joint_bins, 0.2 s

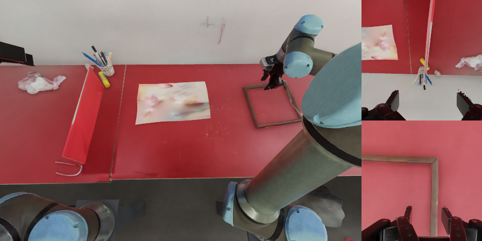R joints 68 -68 106 -128 -90 61, 573 -412 55, 1 0 -100, 99 14 1, 48. L joints 73 -127 111 -104 -83 -15, 373 378 436, 51 -2 -86, 0 100 -3, 87. Camera 89 8 746, 40 -2 -92, -2 -100 1

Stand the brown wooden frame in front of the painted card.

127 131 124 129 128 127 140 128 128 128 128 128 128 253
